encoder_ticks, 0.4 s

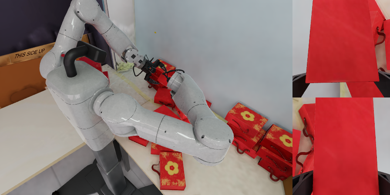R joints 11 -15 -20 -125 24 36 23, 470 -182 330, 65 30 -70, 75 -10 66, 68. L joints -48 -86 72 -110 -80 -13 12, 497 -21 322, 52 -55 -66, -74 10 -66, 89. Camera -213 -501 980, 54 47 -70, 65 -76 0
2174,1873,1819,631,2322,2462,2309,68,1507,1072,2862,802,1140,1902,2184,89

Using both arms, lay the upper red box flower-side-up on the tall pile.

2108,1774,1819,654,2304,2504,2122,52,1544,1145,2998,837,1317,1816,2313,90
